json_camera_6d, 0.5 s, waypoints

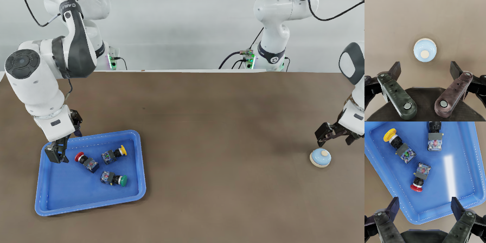R -330 81 860, -1 58 81, -22 79 -57, 88. L 476 70 904, -2 58 81, -100 5 -5, 88. Camera 874, 1 -59 -81
{"right": {"position": [-0.330, 0.081, 0.860], "rotation": [0.974, 0.189, -0.122, -0.224, 0.792, -0.568], "gripper": 0.088}, "left": {"position": [0.476, 0.070, 0.904], "rotation": [0.072, 0.811, -0.581, -0.997, 0.049, -0.054], "gripper": 0.088}}

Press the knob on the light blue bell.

{"done": true}
